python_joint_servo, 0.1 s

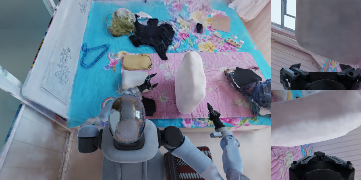R joints -149 44 82 98 -25 42 40, 280 -568 243, 98 17 -3, 6 -20 98, 0. L joints 34 -74 19 -101 41 -1 12, 503 -217 260, 53 -85 5, -25 -22 -94, 103. Camera -148 -27 1231, 49 -1 -87, -2 -100 0
right.servo_j([-2.604, 0.765, 1.435, 1.715, -0.438, 0.727, 0.693])
right.gripper.move(0.000)
left.servo_j([0.600, -1.292, 0.334, -1.767, 0.710, -0.026, 0.207])
left.gripper.move(0.103)

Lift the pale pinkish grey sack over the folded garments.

right.servo_j([-2.587, 0.694, 1.439, 1.663, -0.451, 0.700, 0.736])
left.servo_j([0.527, -1.315, 0.395, -1.724, 0.734, -0.028, 0.209])
